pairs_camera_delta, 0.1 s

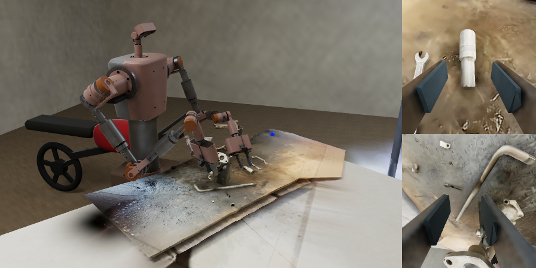R 51 171 1700, 31 84 44, -62 -17 77, 35. L 240 164 1983, 30 92 -26, -88 16 -44, 50. Camera 865, 0 -94 -34

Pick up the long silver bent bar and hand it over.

R: position x=-4 y=+20 z=+21 rotation rx=+2.3 ry=+7.3 rz=+1.7 grip=-1 | L: position x=+0 y=+0 z=+0 rotation rx=+0.0 ry=+0.1 rz=+0.0 grip=+1
